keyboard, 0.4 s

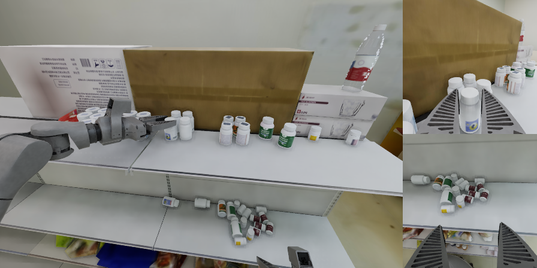R 282 725 293, -1 74 67, 100 2 -1, 119. L -127 270 569, 70 18 69, 70 0 -71, 50. Base. Camera 855, 0 50 87, 100 0 0

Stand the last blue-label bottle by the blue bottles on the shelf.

L> a46 r21 s44 i2 j1
